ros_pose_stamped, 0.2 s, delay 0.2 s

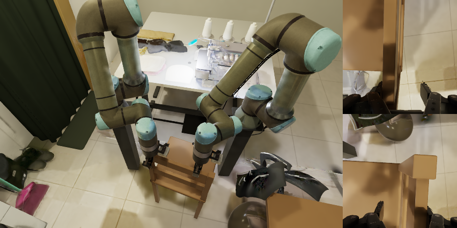R -336 -97 15, -4 1 -100, -96 27 4, 61. L -311 125 19, 4 -1 -100, -96 27 -4, 60. Camera -765 -1 959, 63 5 -78, 8 -100 0
right_pose: {position: {x: -0.3363, y: -0.0973, z: 0.0145}, orientation: {x: 0.604, y: -0.797, z: -0.015, w: 0.012}}
right_gripper: {position: 0.0608}
left_pose: {position: {x: -0.3113, y: 0.1251, z: 0.0190}, orientation: {x: -0.603, y: 0.797, z: -0.016, w: 0.011}}
left_gripper: {position: 0.0605}

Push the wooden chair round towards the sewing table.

right_pose: {position: {x: -0.3126, y: -0.1137, z: 0.0147}, orientation: {x: 0.636, y: -0.772, z: -0.006, w: 0.007}}
right_gripper: {position: 0.0604}
left_pose: {position: {x: -0.3087, y: 0.1097, z: 0.0191}, orientation: {x: -0.638, y: 0.770, z: -0.010, w: 0.007}}
left_gripper: {position: 0.0602}
